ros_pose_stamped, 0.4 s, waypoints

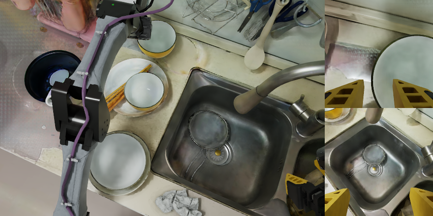R 166 -276 225, 64 32 -70, 45 -89 0, 63. L 592 118 95, 48 -8 -87, -10 -99 4, 29. Camera 69 22 809, 35 1 -94, 6 -100 1
right_pose: {position: {x: 0.1660, y: -0.2760, z: 0.2247}, orientation: {x: -0.896, y: -0.214, z: -0.378, w: 0.091}}
right_gripper: {position: 0.0632}
left_pose: {position: {x: 0.5917, y: 0.1184, z: 0.0945}, orientation: {x: 0.966, y: -0.045, z: 0.251, w: 0.032}}
left_gripper: {position: 0.0291}

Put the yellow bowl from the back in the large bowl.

right_pose: {position: {x: 0.1660, y: -0.2764, z: 0.2246}, orientation: {x: -0.896, y: -0.214, z: -0.378, w: 0.091}}
right_gripper: {position: 0.0638}
left_pose: {position: {x: 0.5977, y: 0.1187, z: 0.0725}, orientation: {x: 0.967, y: -0.047, z: 0.249, w: 0.031}}
left_gripper: {position: 0.0302}
